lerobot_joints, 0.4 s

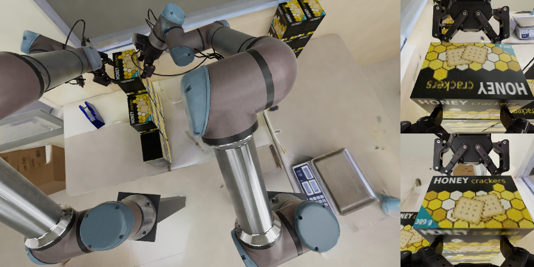R joints 116 -39 73 -132 -51 104, 615 295 444, -13 62 -77, 98 20 0, 88. L joints 109 -56 100 -132 -128 -85, 594 400 444, 12 -60 -79, -98 -20 0, 88. Camera 83 1 1175, 29 4 -96, -1 -100 -4
{"right_j1.pos": 115.6, "right_j2.pos": -39.2, "right_j3.pos": 73.4, "right_j4.pos": -132.4, "right_j5.pos": -50.6, "right_j6.pos": 103.7, "right_grip.pos": 100, "left_j1.pos": 109.3, "left_j2.pos": -55.7, "left_j3.pos": 100.5, "left_j4.pos": -131.8, "left_j5.pos": -128.2, "left_j6.pos": -84.6, "left_grip.pos": 100}

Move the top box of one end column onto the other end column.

{"right_j1.pos": 114.7, "right_j2.pos": -40.0, "right_j3.pos": 74.7, "right_j4.pos": -132.2, "right_j5.pos": -50.1, "right_j6.pos": 102.0, "right_grip.pos": 100, "left_j1.pos": 110.4, "left_j2.pos": -55.4, "left_j3.pos": 99.8, "left_j4.pos": -130.0, "left_j5.pos": -128.6, "left_j6.pos": -82.6, "left_grip.pos": 100}
